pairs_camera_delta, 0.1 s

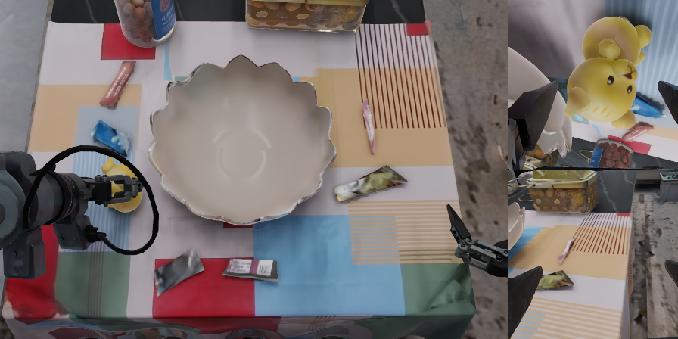R 321 38 804, -27 -74 61, 96 -23 14, 101. L -208 20 871, 28 -8 96, -96 -1 28, 83. Camera 868, 2 -39 -92

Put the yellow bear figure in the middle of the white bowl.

L: position x=+6 y=-3 z=+1 rotation rx=-0.4 ry=+0.7 rz=+2.0 grip=-11
